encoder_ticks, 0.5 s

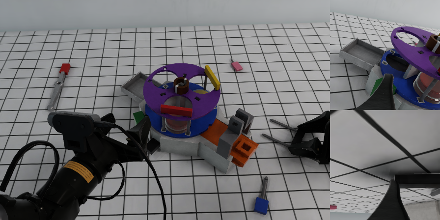R joints -17 118 -55 77 49 43, 391 -251 15, 40 58 -71, -83 56 0, 62. L joints -31 89 -21 -5 -50 -15, 344 122 153, 88 -42 -20, -36 -88 30, 73. Camera 17 48 581, 64 1 -77, -1 -100 -2
1849,3390,1421,2919,2610,2538,62,1700,3058,1814,1990,1476,1879,73

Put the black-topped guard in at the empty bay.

1871,3326,1358,2814,2645,2620,20,1700,3058,1814,1990,1476,1879,73
